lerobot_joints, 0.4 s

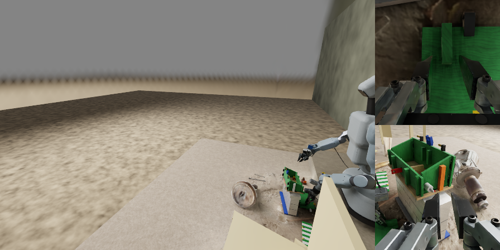R joints -72 45 16 72 31 34 -58, 383 -228 331, 45 86 -23, 89 -43 13, 15. L joints 60 -77 28 -70 -63 17 -47, 294 33 42, 35 0 -94, 1 -100 1, 31. Camera 602 1836 1219, 44 -86 -28, -89 -45 0
{"right_j1.pos": -72.2, "right_j2.pos": 44.7, "right_j3.pos": 16.4, "right_j4.pos": 71.7, "right_j5.pos": 30.9, "right_j6.pos": 34.4, "right_j7.pos": -58.4, "right_grip.pos": 15, "left_j1.pos": 60.2, "left_j2.pos": -76.5, "left_j3.pos": 28.3, "left_j4.pos": -70.0, "left_j5.pos": -63.3, "left_j6.pos": 16.7, "left_j7.pos": -47.1, "left_grip.pos": 30}

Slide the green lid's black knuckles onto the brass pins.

{"right_j1.pos": -72.2, "right_j2.pos": 44.7, "right_j3.pos": 16.4, "right_j4.pos": 71.7, "right_j5.pos": 30.9, "right_j6.pos": 34.4, "right_j7.pos": -58.4, "right_grip.pos": 15, "left_j1.pos": 59.2, "left_j2.pos": -77.4, "left_j3.pos": 28.6, "left_j4.pos": -67.0, "left_j5.pos": -63.1, "left_j6.pos": 16.1, "left_j7.pos": -45.4, "left_grip.pos": 30}
